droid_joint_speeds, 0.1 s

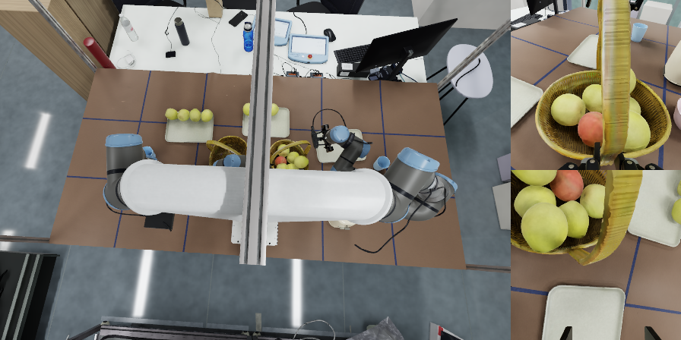R joints 42 -87 125 -82 101 -43, 447 -367 197, 31 -1 -95, 92 24 30, 87. L joints -14 -124 -95 -142 -88 -20, 315 -74 129, 23 -67 -70, -92 -39 7, 22. Camera -171 -12 1587, 29 2 -96, 5 -100 0

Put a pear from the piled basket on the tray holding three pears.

[-0.14, -0.44, 0.35, 0.03, -0.09, 0.07, 0.00, 0.00, 0.00, 0.00, 0.00, 0.00, 0.00, 1.00]
